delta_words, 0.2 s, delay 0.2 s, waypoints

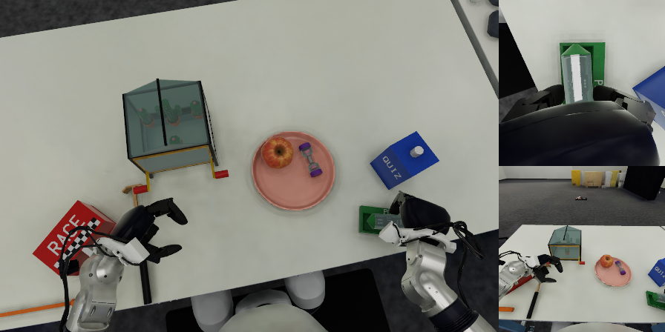R 315 705 97, -17 99 4, 13 -2 99, 33, tips -20 61 131, -20 100 124, -47 35 52. L -139 629 61, 81 58 -12, 15 -1 99, 38, tips 21 60 133, 18 101 131, 49 36 55. Camera 755, 0 95 30, 100 0 0

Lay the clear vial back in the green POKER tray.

R right 4 down 16 cw 1 close 33t500501500i500501500 L down 1 tipnear 1 open 6t500501500i500498500m500500500
